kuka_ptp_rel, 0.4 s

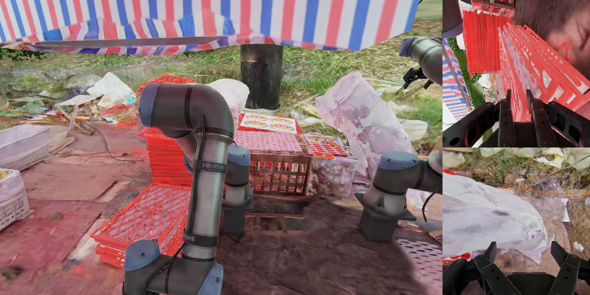R joints -110 -66 -105 -70 100 -18, 372 -537 618, 50 0 -87, 0 -100 0, 87. L joints 83 -135 -100 -109 69 264, -285 575 168, 93 24 -26, -25 -6 -97, 27. Camera -866 293 791, 92 8 -39, 9 -100 0

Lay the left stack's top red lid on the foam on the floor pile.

R: GRIP(87.5)
L: PTP_REL {A1 0.77, A2 -1.47, A3 3.13, A4 -2.01, A5 0.70, A6 0.32}
